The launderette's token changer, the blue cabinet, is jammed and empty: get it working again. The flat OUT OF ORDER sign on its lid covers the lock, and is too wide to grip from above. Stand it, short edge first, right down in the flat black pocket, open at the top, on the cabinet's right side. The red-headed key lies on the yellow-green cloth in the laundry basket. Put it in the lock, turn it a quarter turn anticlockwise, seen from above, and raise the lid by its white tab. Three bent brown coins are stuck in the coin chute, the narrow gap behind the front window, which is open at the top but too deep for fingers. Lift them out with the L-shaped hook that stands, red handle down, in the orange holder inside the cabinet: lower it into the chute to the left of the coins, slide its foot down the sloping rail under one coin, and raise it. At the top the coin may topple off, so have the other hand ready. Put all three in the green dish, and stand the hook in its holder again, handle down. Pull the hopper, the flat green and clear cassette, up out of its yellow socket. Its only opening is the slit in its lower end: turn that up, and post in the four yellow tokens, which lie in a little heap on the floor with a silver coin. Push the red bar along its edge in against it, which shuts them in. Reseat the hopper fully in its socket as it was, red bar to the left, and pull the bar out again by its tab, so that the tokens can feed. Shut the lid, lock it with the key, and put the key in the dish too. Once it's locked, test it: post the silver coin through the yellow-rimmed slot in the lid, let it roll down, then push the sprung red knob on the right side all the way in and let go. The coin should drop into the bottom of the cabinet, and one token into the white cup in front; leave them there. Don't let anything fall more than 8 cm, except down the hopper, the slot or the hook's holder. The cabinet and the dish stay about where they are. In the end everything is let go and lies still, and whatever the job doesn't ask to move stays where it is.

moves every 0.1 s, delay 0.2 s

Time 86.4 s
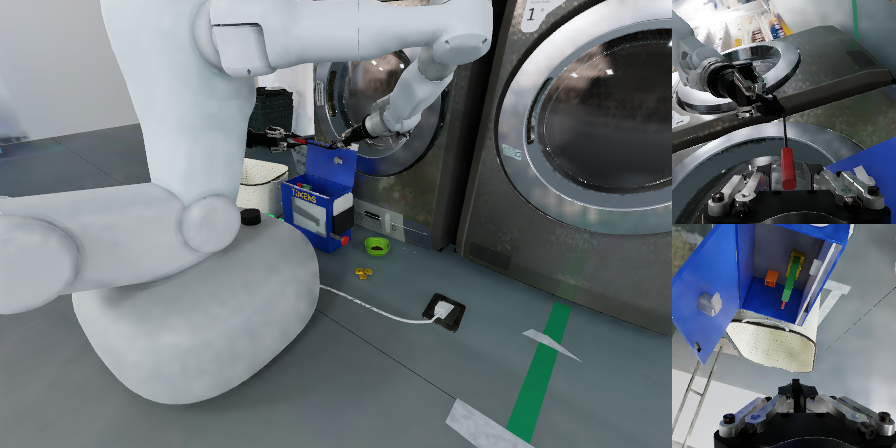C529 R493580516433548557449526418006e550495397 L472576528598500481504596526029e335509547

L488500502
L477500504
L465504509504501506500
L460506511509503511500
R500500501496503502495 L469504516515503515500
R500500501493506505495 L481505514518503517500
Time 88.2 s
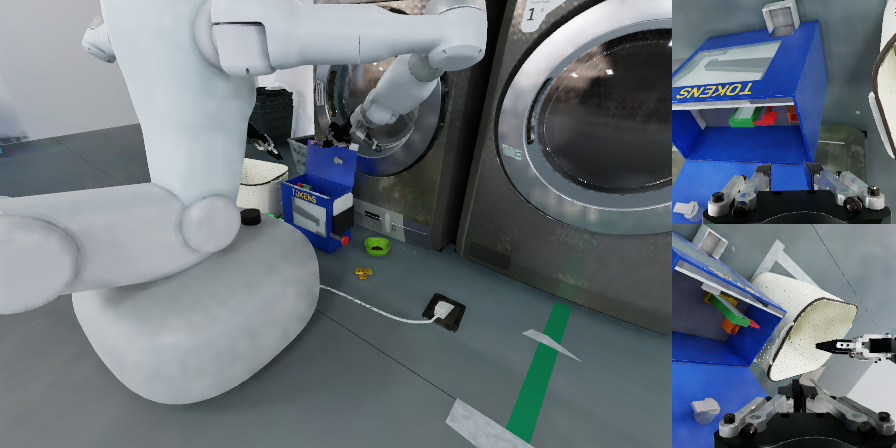C529 R485582526442556560430429499006e550498404 L448604554559578522444520580029e321502538

R483501514479520519495 L503503502503502503500
R484501515480521520495e499512514 L502500501
R484501515481521520495e499514513
R485500515481521520495
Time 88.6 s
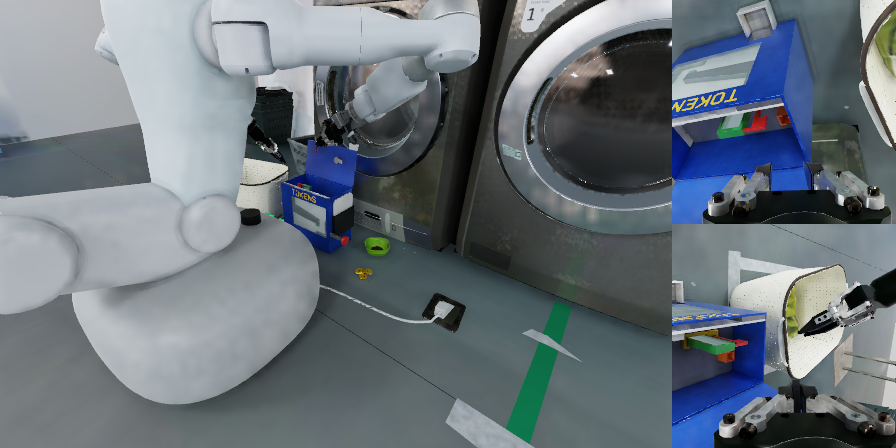C529 R480582532445559559460419543006e550501410 L450605555556579524446513583029e326504541

R484499516481522519495
R485501516482522519495
R483501515482522520495
R485501516482522520495
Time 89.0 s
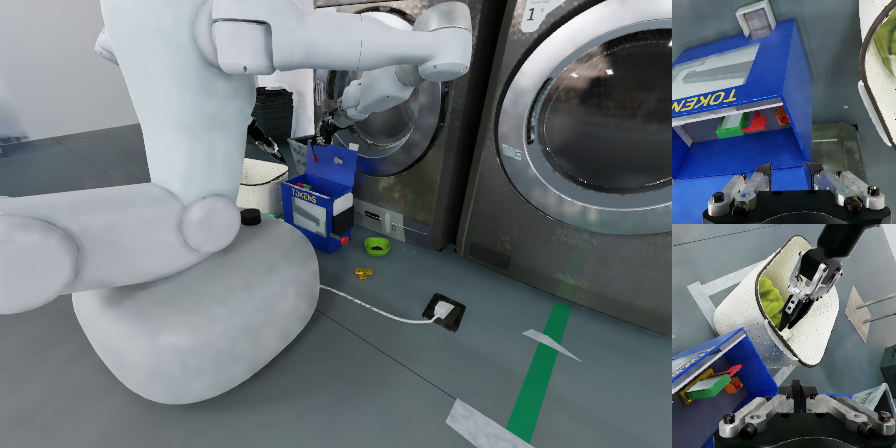C529 R475583539448561560502431572006e549505416 L450605555556579524446513583029e326504541

R486500517483523520495e495524513
R487500517483524520495e494527512
R486508516486521519495
R489516516491518516495
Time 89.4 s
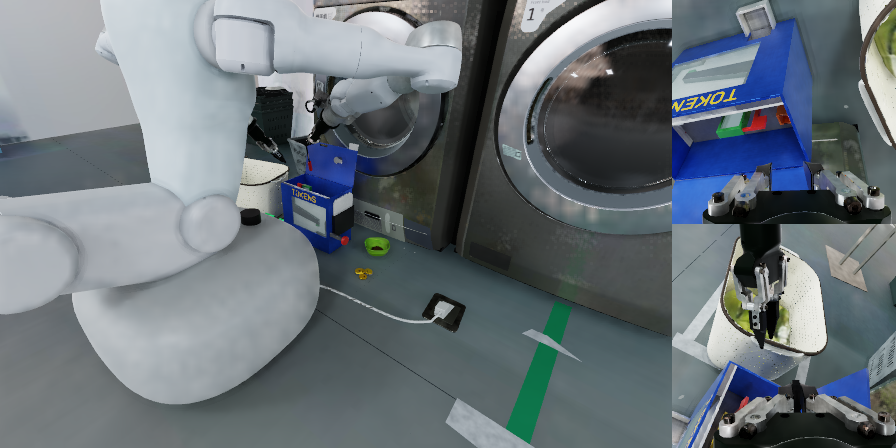C529 R470585544451564560547461579006e548513421 L450605555556579524446513583029e326504541

R493535508497510509495
R497543504503502503495
R500537500
R501526499501501500495
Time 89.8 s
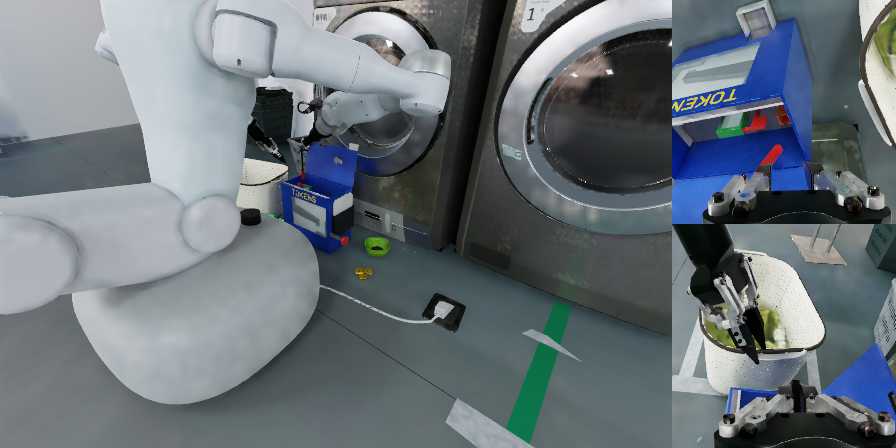C529 R466595549452559564563473573006e545523424 L450605555556579524446513583029e326504541

R500509502
R500505500
hold
hold
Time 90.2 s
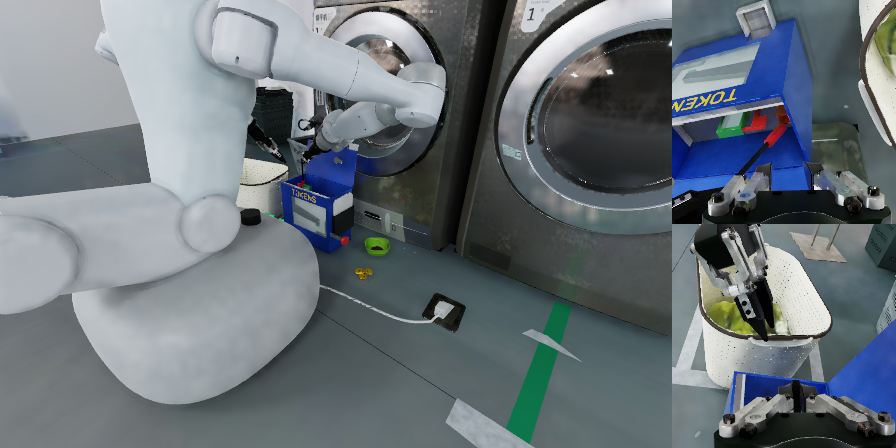C529 R466602548452559565564472572006e543527424 L450605555556579524446513583029e326504541

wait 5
R499502501
R499505501
R499505500
R499506499
R499507500
R499506500
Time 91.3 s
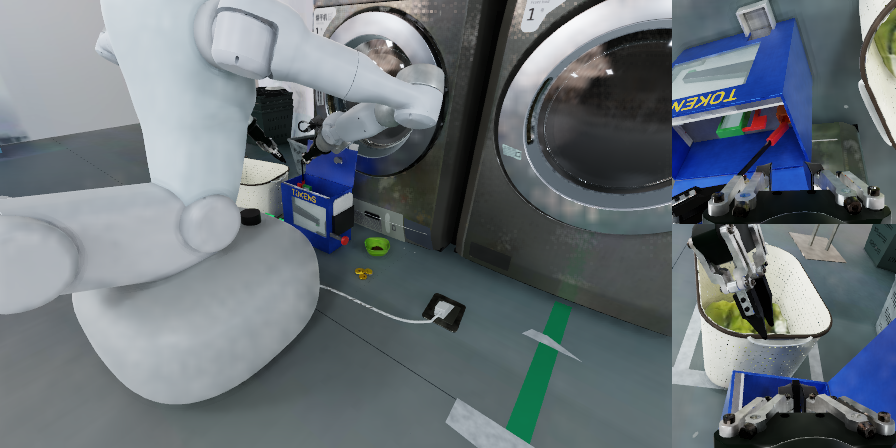C529 R466604549452559566564472572006e543528424 L450605555556579524446513583029e326504541

R500505499
R500506498
R500506497498500500495
R500505497
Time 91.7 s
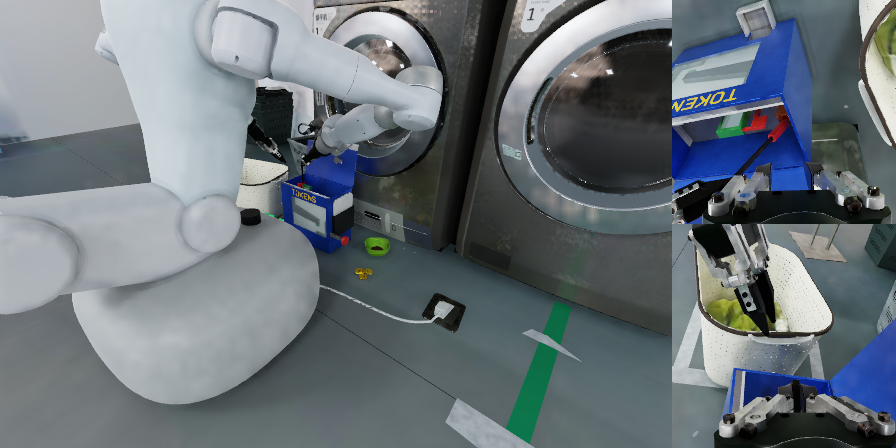C529 R466606548452558566564472572006e543529425 L450605555556579524446513583029e326504541

R500501502496500500495
R500501505494500499494
R499501506493499499494
R500501505495500500494
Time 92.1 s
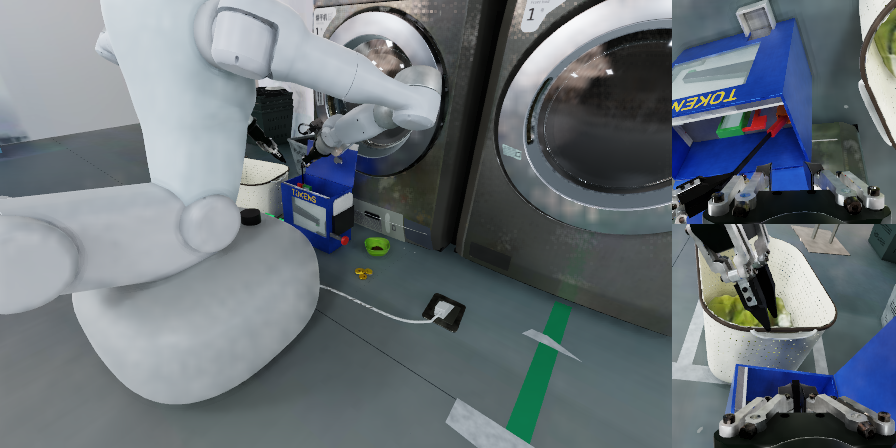C529 R466606549453562562564475573006e542529427 L450605555556579524446513583029e326504541

R500502505495500500494
R499502505494500499494
R499501506494500499494
R499502506494500499494
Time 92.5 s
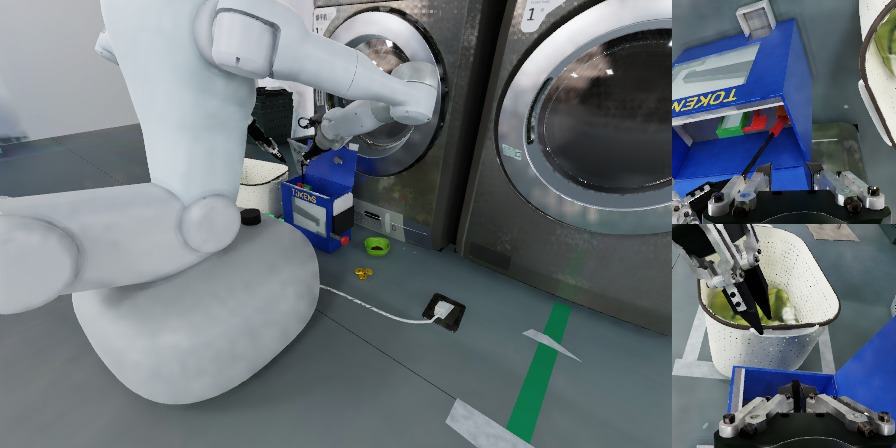C529 R466607552453567558563480575006e541527432 L450605555556579524446513583029e326504541

R500502503496500500494
hold
hold
hold
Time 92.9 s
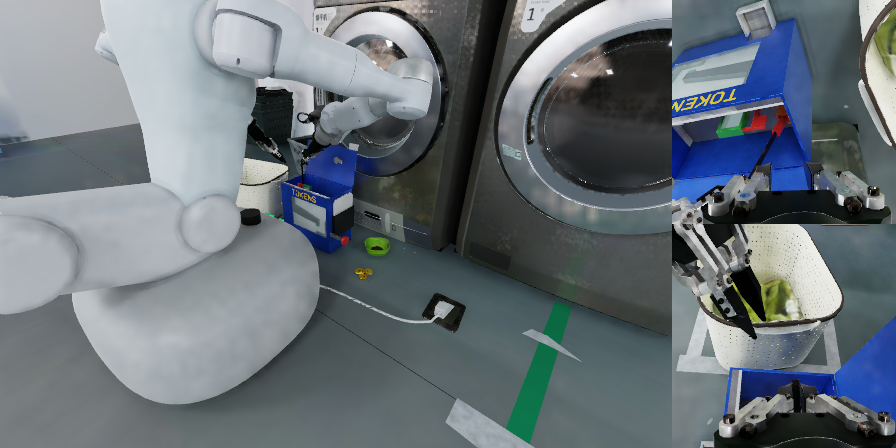C529 R465607554453570554563483576006e540525437 L450605555556579524446513583029e326504541

hold
R500502506494500500494
R499503512489500499494
R498511521484500498494
R497518526481500498494
R497528518488499498494e475493543
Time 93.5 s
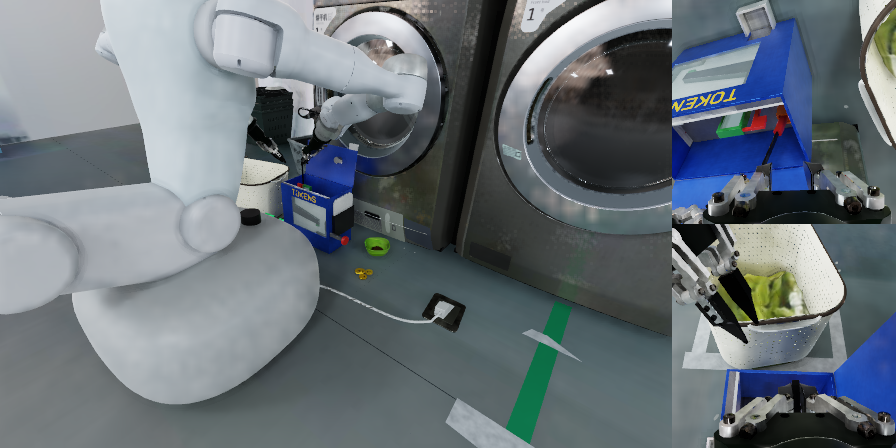C529 R465608558454577544563494577006e536524445 L450605555556579524446513583029e326504541

R498534509497500499494e484504521
R500539500
R501538500
R501529501
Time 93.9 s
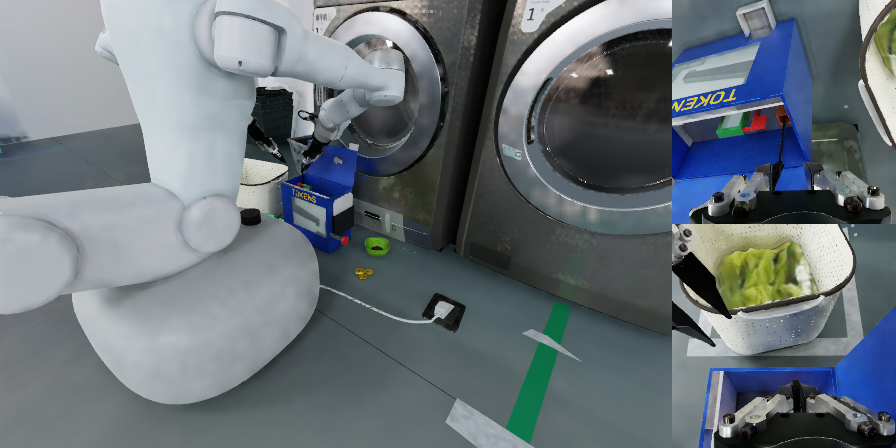C529 R464621562455582535563502577006e529524457 L450605555556579524446513583029e326504541

R501521501
R500510501
R500503501
hold
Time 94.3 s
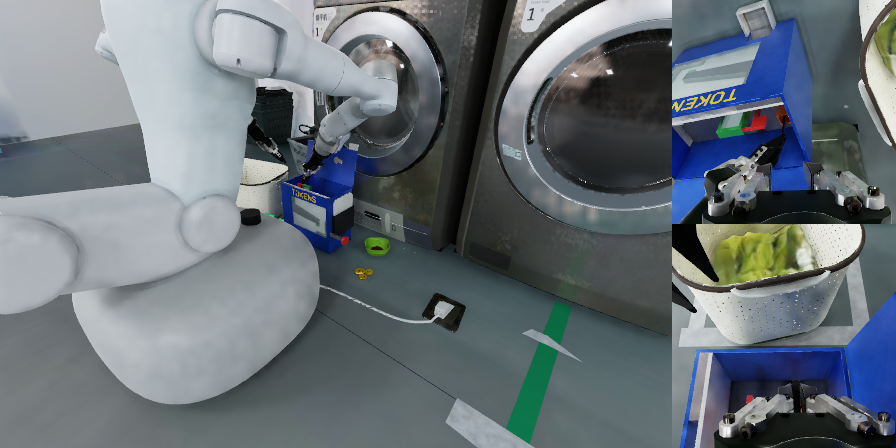C529 R464630562455582535563502577006e526528458 L450605555556579524446513583029e326504541

hold
R501500501501499500516
R501500501501499500516
R501500500500500500513
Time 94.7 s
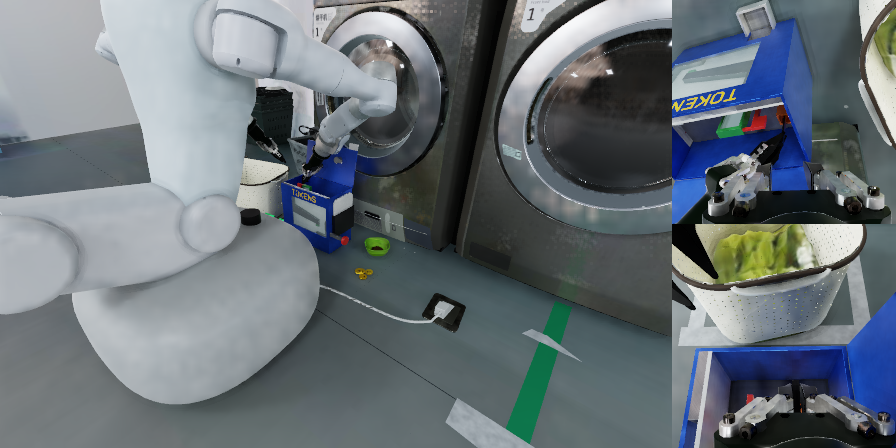C529 R464630563455582535563501578008e526529458 L450605555556579524446513583029e326504541

R500500500500500500505
hold
hold
hold
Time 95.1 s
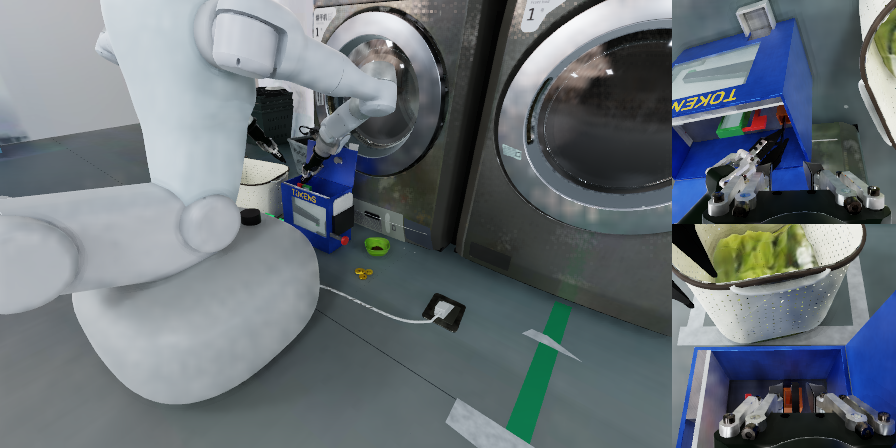C529 R465630562455582535563501578022e526528458 L450605555556579524446513583029e326504541

R505490496
R510481491
R519470484
R523464478
R533468466 L500500501500505499500
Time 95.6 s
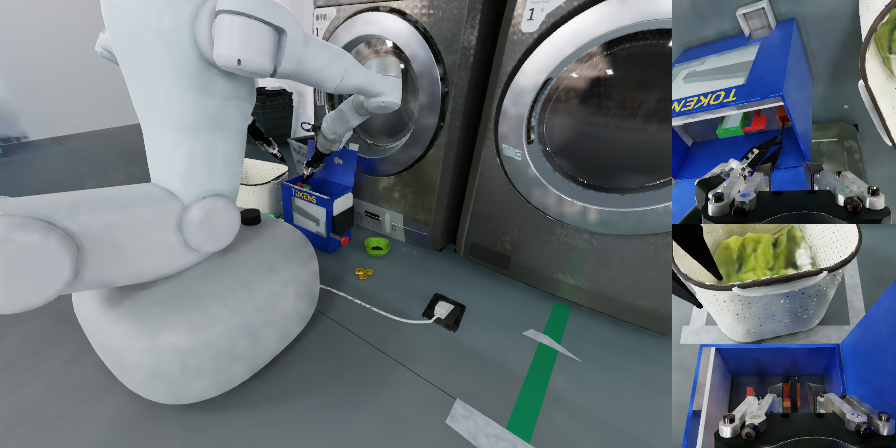C529 R468624559455582535563501578022e531524453 L450605555556579524446513583029e326504541

R539476456 L500501503500510498500
R544482449 L496502510501517497500
R545483449 L495503511502524496500
R545488448 L493504515503525496500
